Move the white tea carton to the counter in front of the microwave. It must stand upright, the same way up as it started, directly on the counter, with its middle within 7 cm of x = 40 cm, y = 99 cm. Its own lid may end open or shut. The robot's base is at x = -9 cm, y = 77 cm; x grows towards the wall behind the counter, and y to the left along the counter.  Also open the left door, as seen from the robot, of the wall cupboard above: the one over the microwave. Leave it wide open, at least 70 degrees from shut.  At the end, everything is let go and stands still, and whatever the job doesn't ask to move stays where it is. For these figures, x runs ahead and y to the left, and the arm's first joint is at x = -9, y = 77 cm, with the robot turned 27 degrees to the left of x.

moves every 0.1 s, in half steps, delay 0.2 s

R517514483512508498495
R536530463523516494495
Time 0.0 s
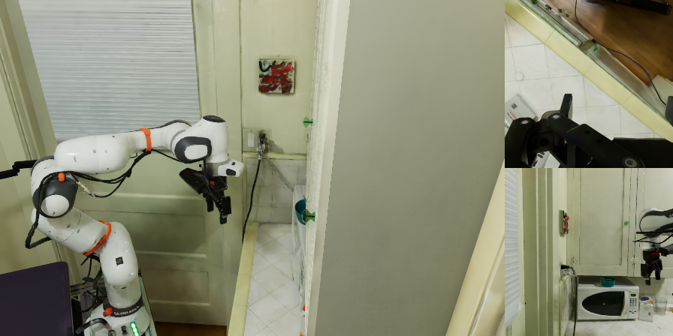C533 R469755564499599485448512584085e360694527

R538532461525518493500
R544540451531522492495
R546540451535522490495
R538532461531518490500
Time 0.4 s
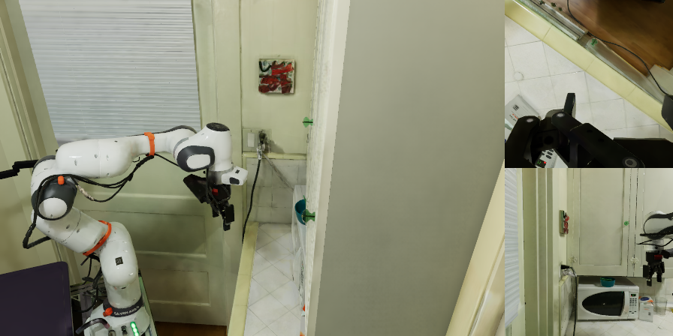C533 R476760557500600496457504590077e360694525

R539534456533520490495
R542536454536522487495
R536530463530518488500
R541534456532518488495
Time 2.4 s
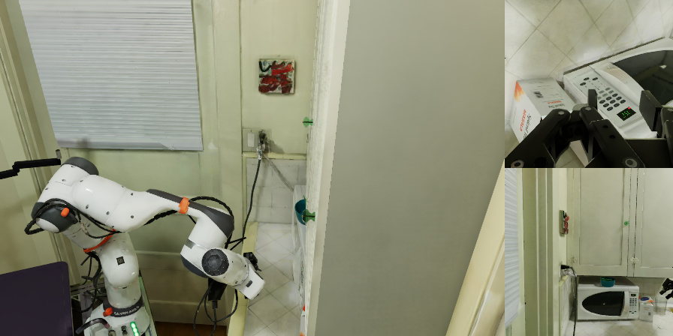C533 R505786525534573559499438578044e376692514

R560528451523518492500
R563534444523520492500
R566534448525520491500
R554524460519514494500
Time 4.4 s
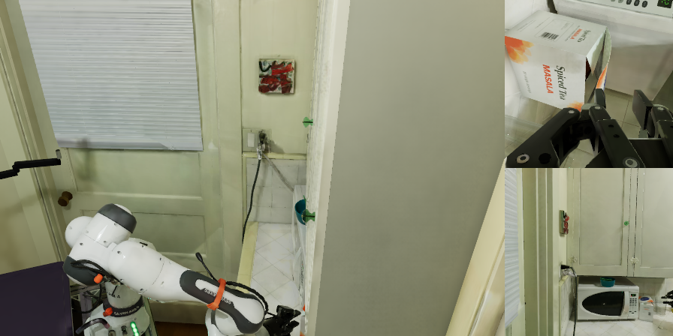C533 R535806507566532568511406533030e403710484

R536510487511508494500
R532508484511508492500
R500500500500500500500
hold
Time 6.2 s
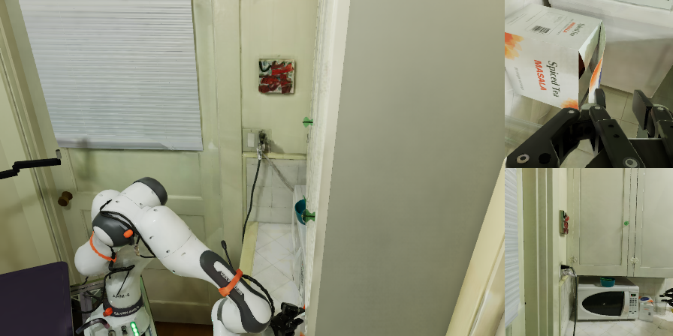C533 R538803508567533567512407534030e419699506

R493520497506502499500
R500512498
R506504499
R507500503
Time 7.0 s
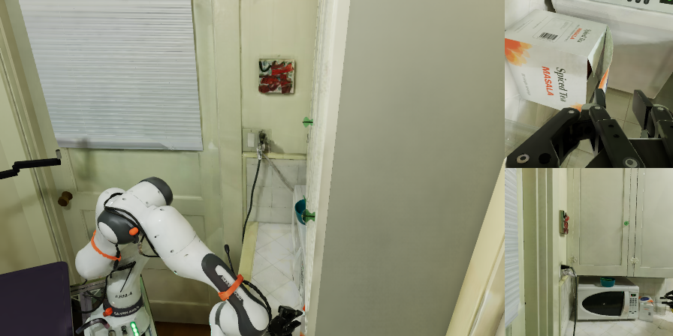C533 R536806508567531567511406532030e422700508

R501498496
hold
hold
hold
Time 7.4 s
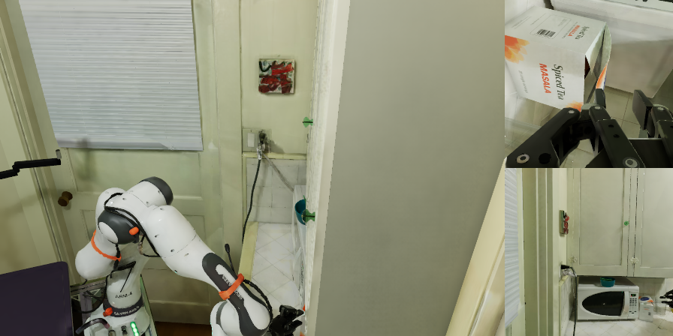C533 R537806508567531567511406532030e422700508

hold
R506506509504512497500
R513512518507524493500
R510516521505522493500
R505526528503524493500e489498494
R503526528501524496500e488498492
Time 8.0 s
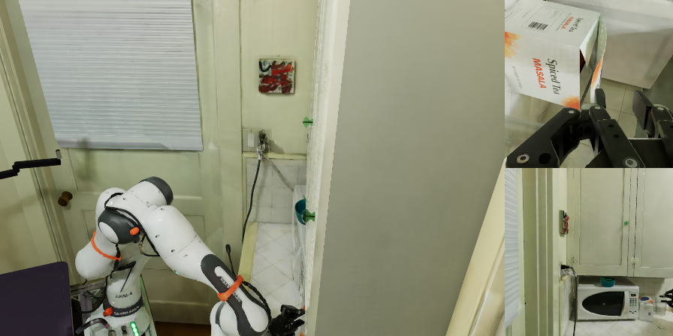C533 R539805508574526563510404527030e422700508

R504522524501524494500
R497520515499518496500
R496520511499516496500
R498520511499516496500
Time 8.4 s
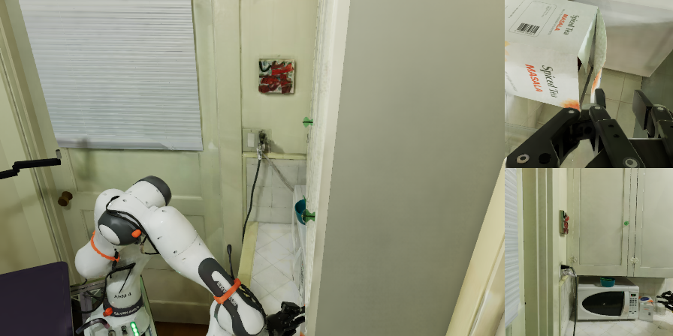C533 R541807512581521555510403523030e421700508

R498522513499518496500
R499524516499520496500
R497524515498516498500
R494522513496510499500
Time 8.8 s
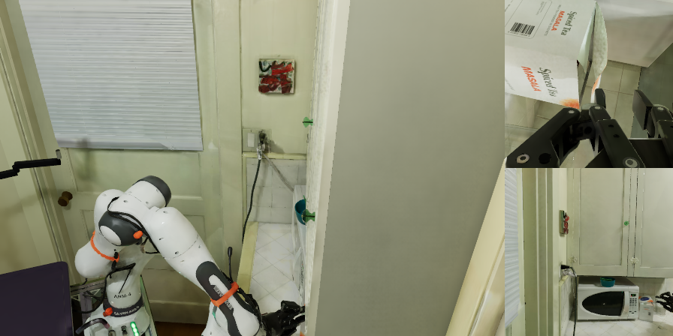C533 R543807513586517548509402520030e422700507

R491518508496506501500
R491516506
R491514506
R491514506
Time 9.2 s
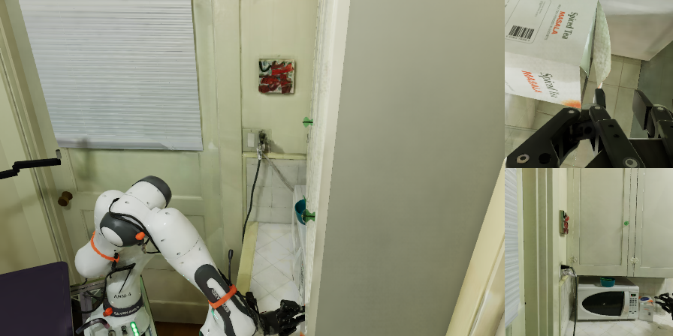C533 R543808514588516544508402519030e422700507

R493512505
R494508503
R496504499
hold
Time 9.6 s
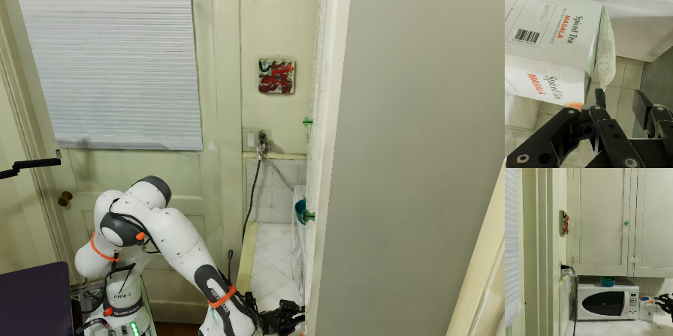C533 R542810515588517543509402520030e422700507

hold
hold
hold
hold
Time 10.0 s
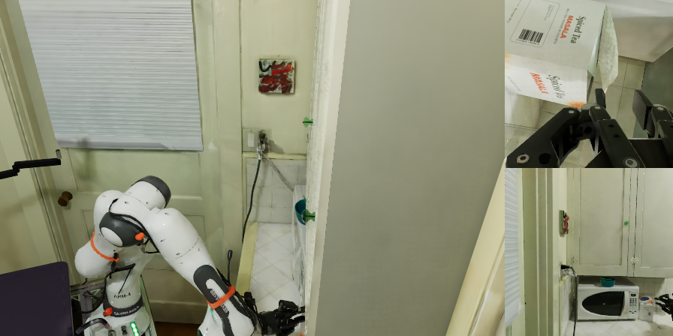C533 R542810515589517543509403520030e422700507

hold
R511502504
R522502508
R534502508
R546502508
R556500506
R560500503
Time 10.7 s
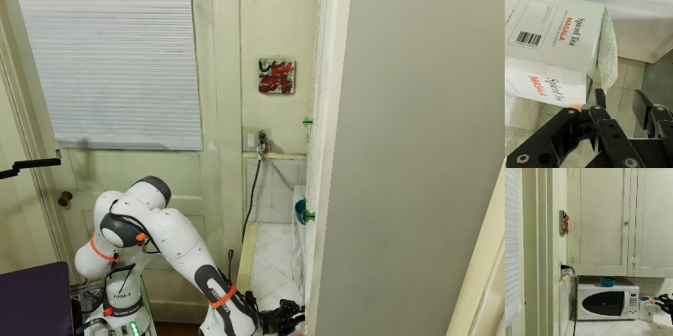C533 R544810516589517543509403520030e423701507

R551502501
R545502502
R541502503
R538500505
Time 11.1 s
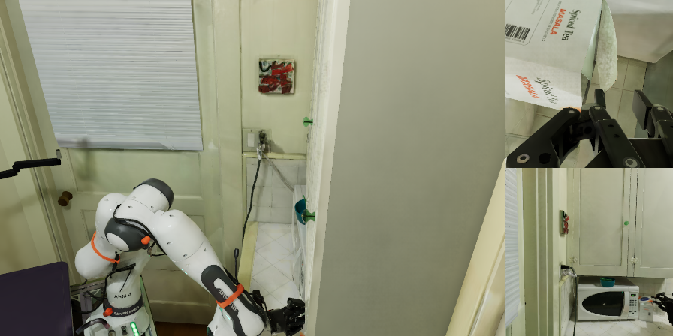C533 R550810517588517543509403521030e425702506

R538500505
R534500506
R531498505
R531498505
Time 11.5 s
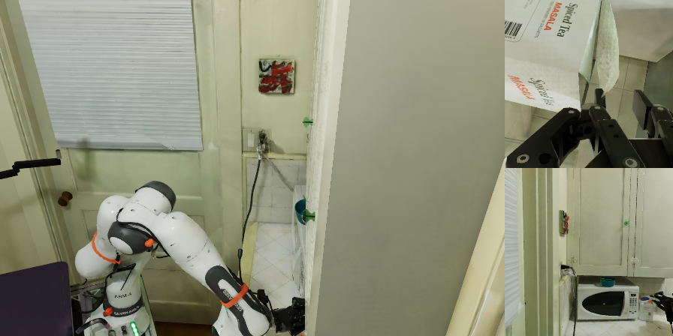C533 R553810518589517543509403521030e426704505

R529498505
R525500504500500502470
R519500503500500502470
R516500501500500502473
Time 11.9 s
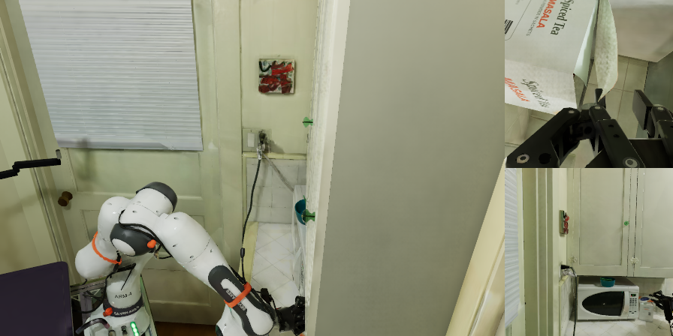C533 R555809518588517543509403521027e427704504

R514500499500500500482
R514500499500500500491
R514496501
R513496502
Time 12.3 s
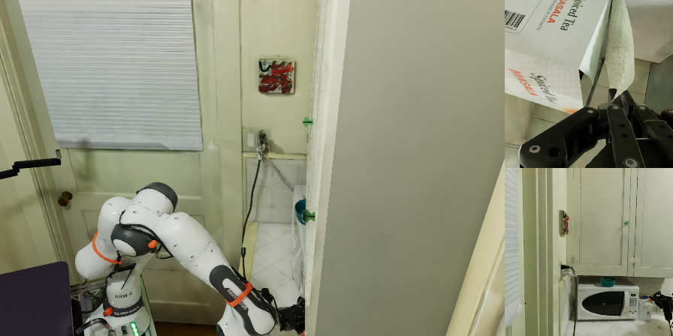C533 R556810518588518543510403521003e428705504

R510496500
R506496499
R504498497
hold
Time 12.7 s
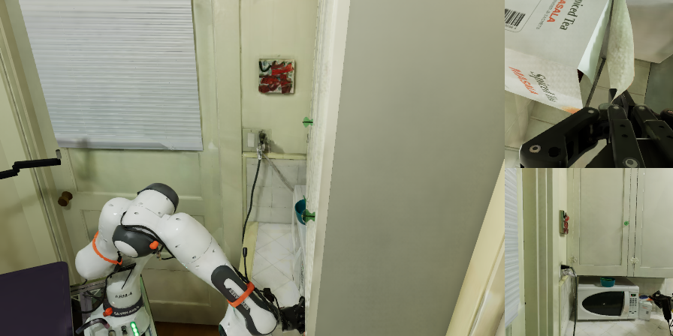C533 R557810519588518543509403521003e429705504

hold
hold
hold
hold
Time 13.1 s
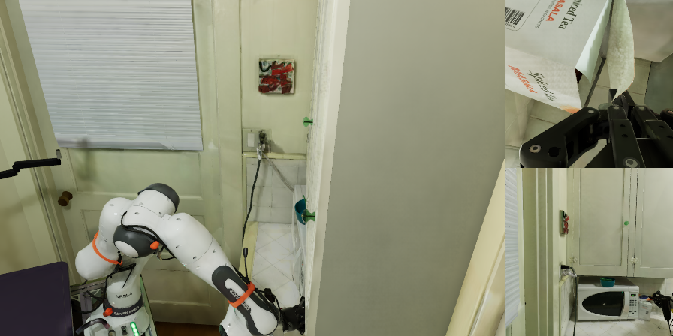C533 R557810518588518543509403521003e429705504

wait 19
R486506499503500504498
R475514494503500506498
R454518494503500508498
R438518495501498506498
R418512498
R403508503
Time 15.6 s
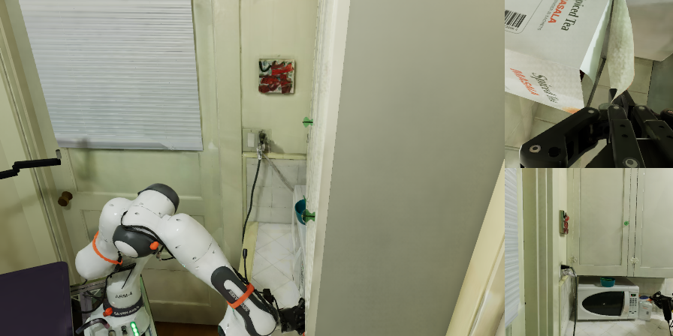C533 R555811518588518543511402518003e428705504

R390502510497498505498
R381500517494496503498
R404498517492496503498
R404498521492494501498
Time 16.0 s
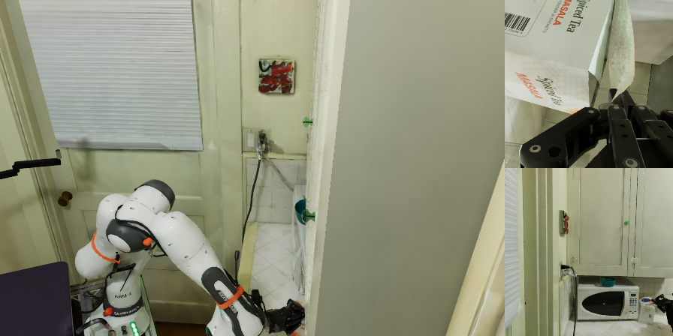C533 R544812519588518544512402516003e424701507

R401498524492492501498
R418500521492492501498
R411500522492490501498
R405500527492486501498
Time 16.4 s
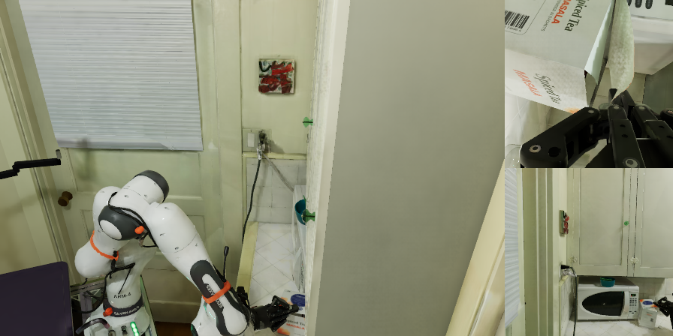C533 R532812523587518546512402516003e419697512

R420500520494488501498
R423502534494486501498
R423500548496484501498
R439500544496486501498
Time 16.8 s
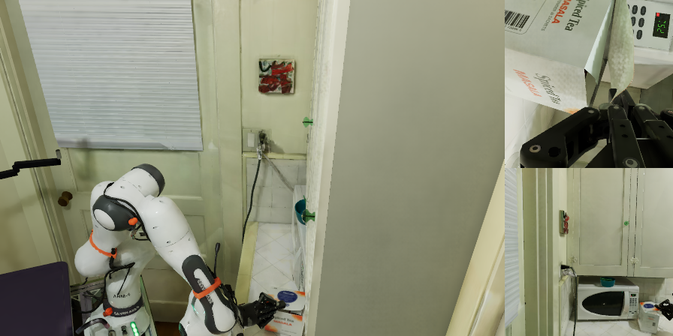C533 R523812526585519550511402518003e416694517

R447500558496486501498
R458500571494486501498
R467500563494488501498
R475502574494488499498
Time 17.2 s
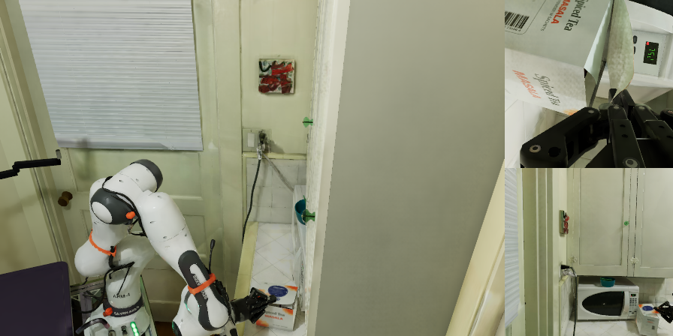C533 R516811534582518555510402518003e414693521

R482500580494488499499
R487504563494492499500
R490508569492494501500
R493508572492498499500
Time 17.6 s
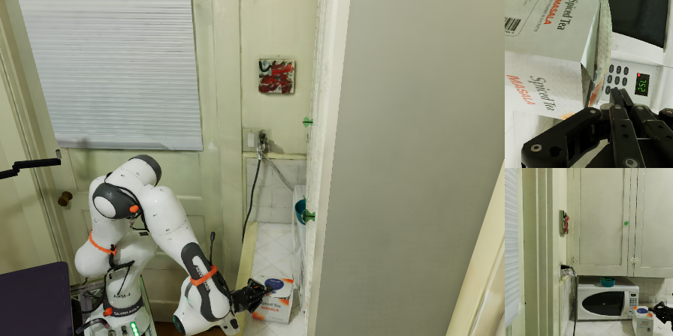C533 R514810546578518561508402518000e414692525

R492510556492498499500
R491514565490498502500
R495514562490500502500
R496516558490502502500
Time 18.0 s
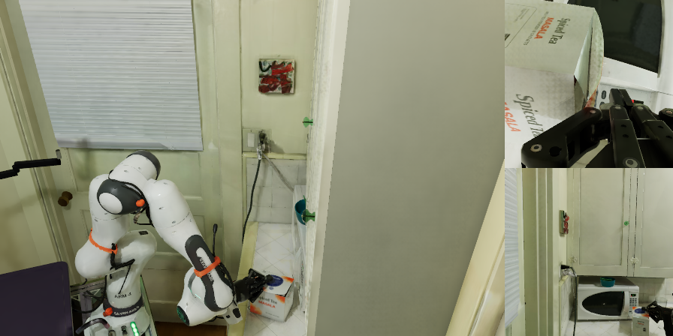C533 R515809556577517562507402517000e414691529

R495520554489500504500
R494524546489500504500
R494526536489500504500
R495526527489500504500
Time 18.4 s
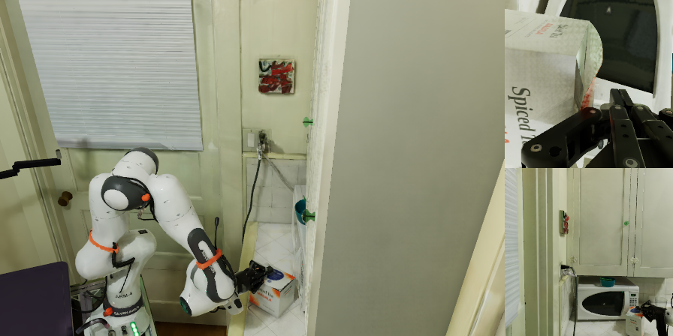C533 R516809565577516562507402517000e414691532

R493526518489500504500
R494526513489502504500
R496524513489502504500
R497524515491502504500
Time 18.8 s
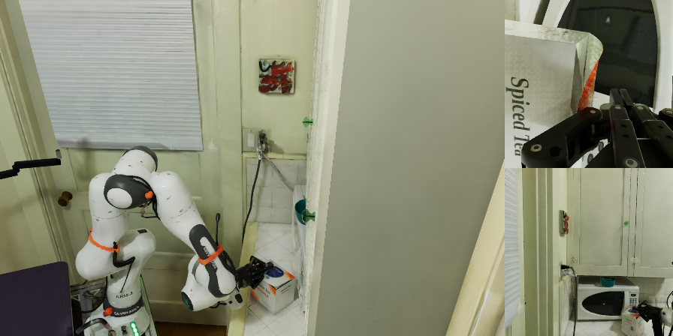C533 R516809569577516562507402517000e414691534

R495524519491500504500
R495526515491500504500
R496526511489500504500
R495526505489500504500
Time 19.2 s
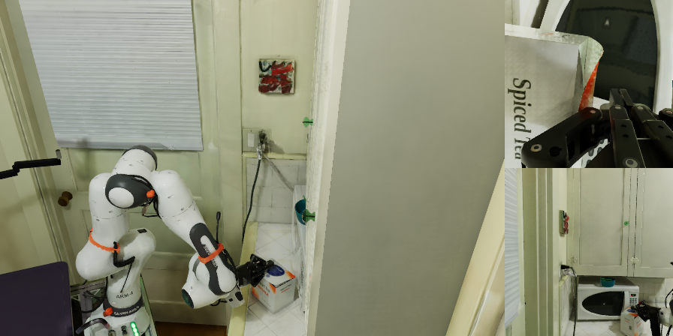C533 R516809571577516562506402517000e415691535

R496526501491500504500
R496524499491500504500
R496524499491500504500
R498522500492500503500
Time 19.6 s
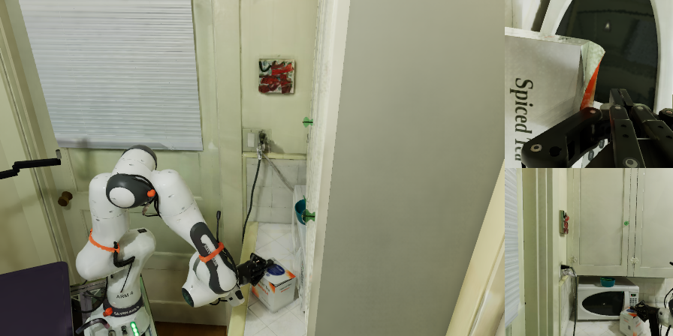C533 R516809572577517562507402518000e415691535

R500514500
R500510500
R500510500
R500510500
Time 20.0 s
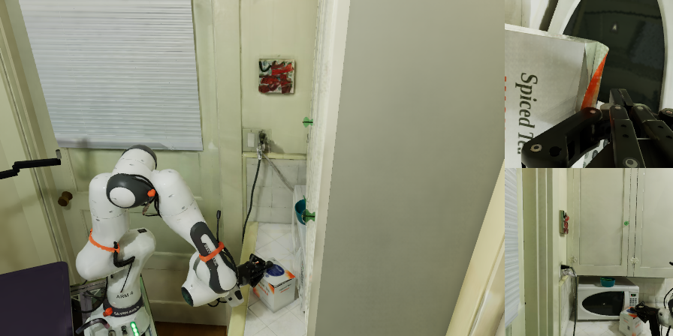C533 R516811572577519561507402521000e414690535

R498466498
R497424496
R495380495500504502514
R488344492
R481322495500506498506
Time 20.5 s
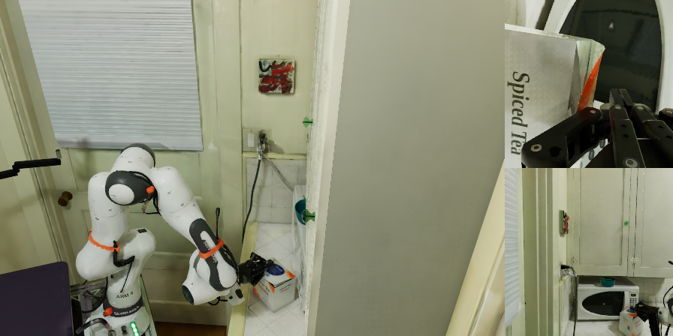C533 R517806571577519561509402519003e408690543

R475358496499506496500
R474356490501510496495
R476354488504512497507
R481340483508516497506
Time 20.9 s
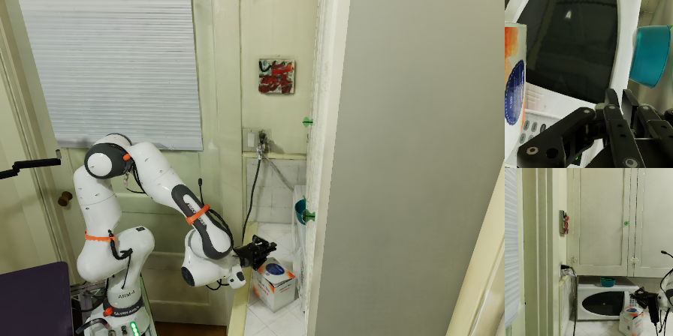C533 R518786572578518559508402520009e387692565

R483326487509516496511e336568550
R482322491509514496506e350570535
R483320495509514496512
R487320494509512496508
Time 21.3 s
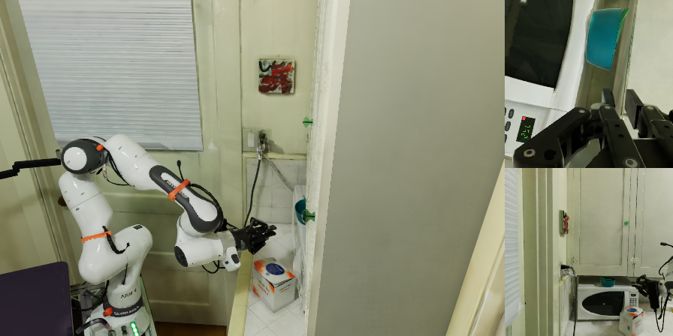C533 R517764570583515553508402517020e367699574

R489320496509512496512
R491322496511512496506
R493324495512514498511
R495326495512514498506
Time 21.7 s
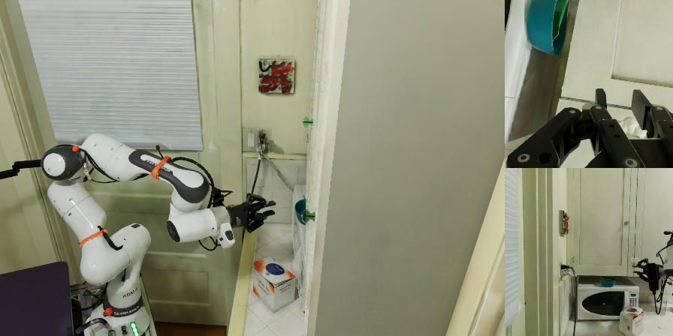C533 R516739570587511547506401513034e353707577

R497328494510514498511
R497326494512512498506e489520516
R499328494512512498510e499514518
R501326492512514498505
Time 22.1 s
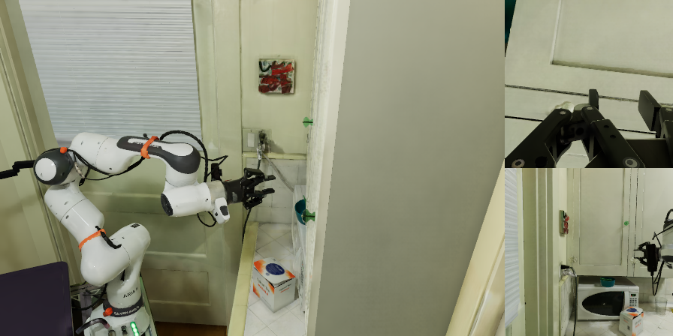C533 R516715569591507541504400509046e348711578

R502326487510516498512
R504326487510516498507
R504324489510514498512
R506326489512514498506
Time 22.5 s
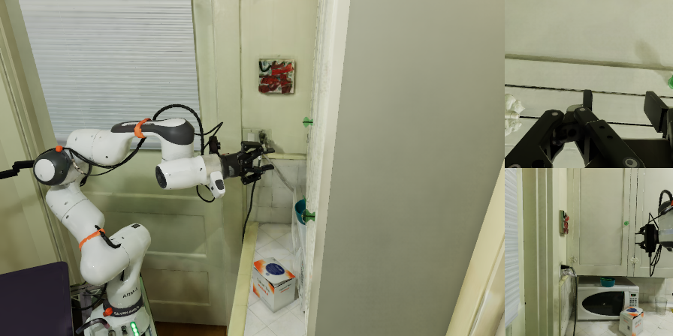C533 R516691569594504535502400504058e348712580

R510374488510510500505e538488520
R512422488508506501500e533490516
R514464487505504503500
R513488492
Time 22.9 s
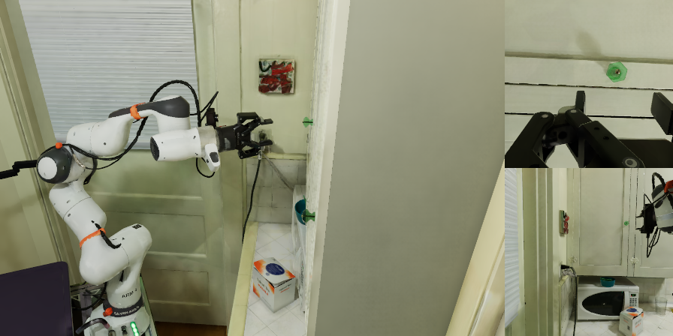C533 R515671569596500529500400501064e350712582

R510492498
R506492501
R505490503
R503494504
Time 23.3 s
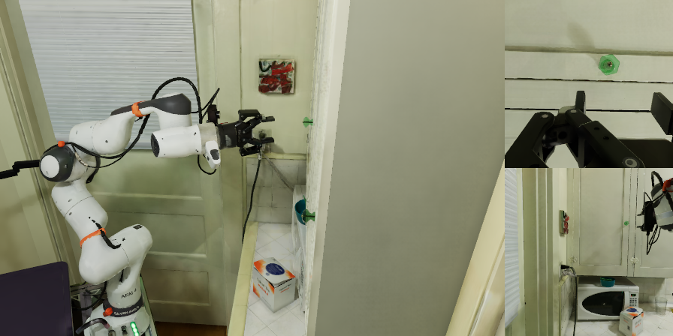C533 R516670567596501528501400500064e352711583

R501498504
R500500502
hold
hold
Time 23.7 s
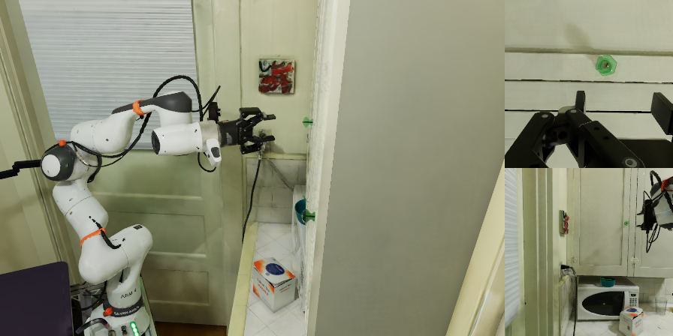C533 R517669568596502529502400499064e353711583

hold
R526500511
R555502523
R572500528
R589498529501500496492
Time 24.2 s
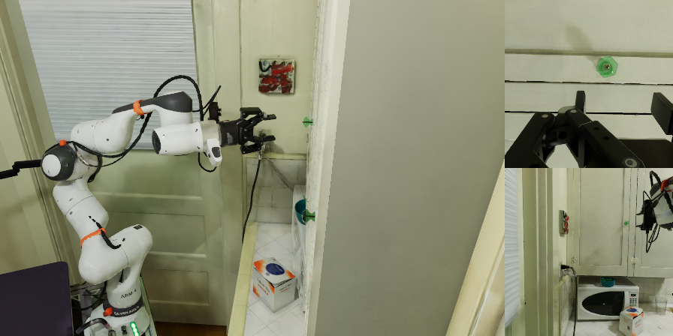C533 R518670569596503529503400500064e355710583

R596492525501502494492
R592490524501502492494
R587488521501502494500
R580486518501502494500
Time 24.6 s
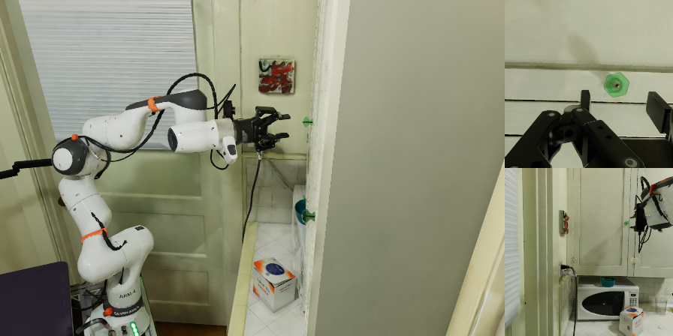C533 R530671575595503531504400500056e364706584

R565486513501502494500
R550486509499504494500
R531488505499504494460
R517490503499504494460
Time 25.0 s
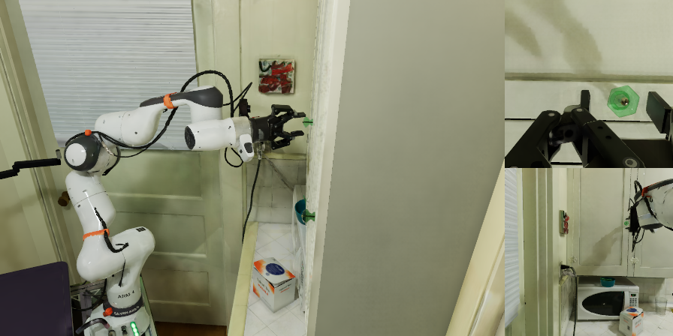C533 R540671577595503531504400499056e372702583

R507492503499504494460
R502494502499504494460
R500496502499504494466
R500498502497504494468
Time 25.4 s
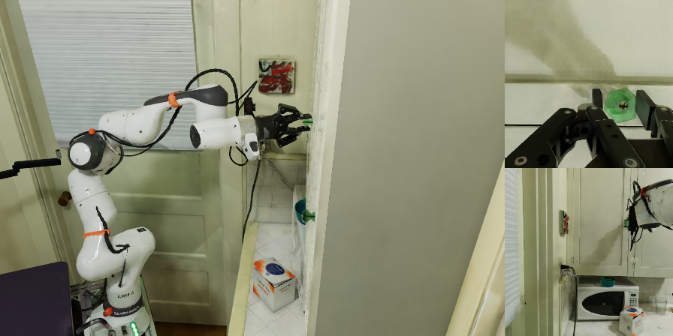C533 R542670577595503531503400499033e375701582

R500498502497504494468
R500498502497504494468
R500498502497504494490
R500498502497504494490
R500498502497504494490
R500498502497504494490
R489498504497504494490
R475498507497504494490
R447498512497506494490
R418498517497506494490
R393498525497508494490
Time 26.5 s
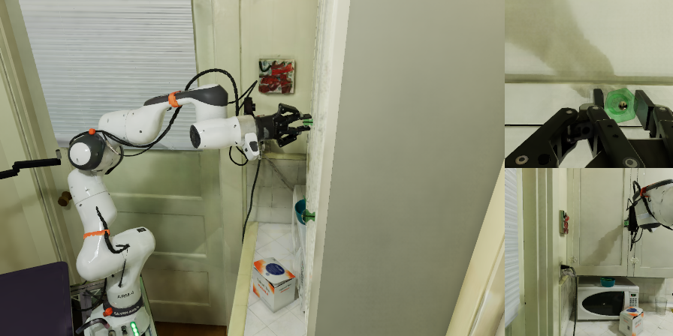C533 R542670577595503531503400499033e373702582

R376498533497508494490
R369498538497508494490
R394498533497504494490
R395498539497504494490
